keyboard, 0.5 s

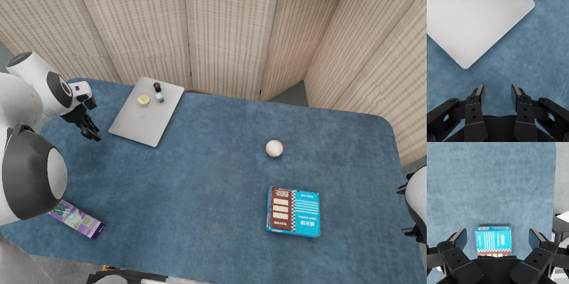R 444 597 110, 0 100 0, -18 0 -98, 85. L -418 791 419, 19 97 -12, 47 -20 -86, 38. Camera 897, 0 90 44, 100 0 0

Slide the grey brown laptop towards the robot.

L> d36 f1 w134 k3 q21 l7 z7
